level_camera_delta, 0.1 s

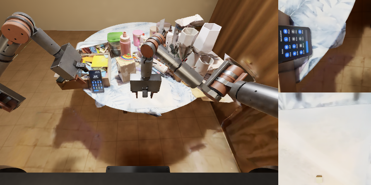R 33 541 393, -1 100 0, -100 -1 0, 72. L -278 441 442, 34 94 8, 3 8 -100, 72. Base. Head 0 54. Camera 662, 1 80 61, 100 -1 0

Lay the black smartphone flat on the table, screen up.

L500500500500500500500 B510501500 E500500
